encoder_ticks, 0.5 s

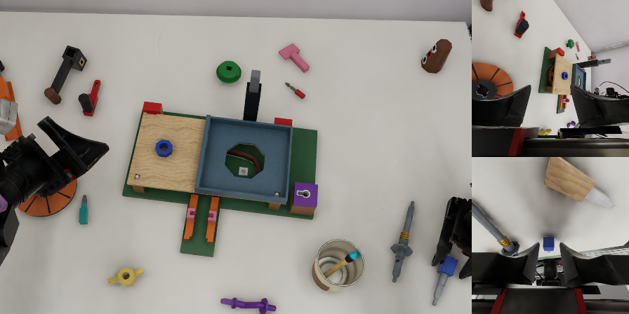R joints -26 98 57 -56 0 1, 197 -399 20, -11 6 -99, -46 -89 0, 47. L joints 7 76 33 14 29 -37, 356 245 113, 81 -40 -44, 5 -69 72, 91. Camera -12 22 863, 44 -4 -90, -1 -100 4
1758,3163,2700,1411,2051,2065,47,2124,2914,2419,2204,2381,1622,91

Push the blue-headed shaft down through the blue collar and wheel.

1761,3160,2706,1403,2052,2066,0,2124,2914,2419,2204,2381,1622,91
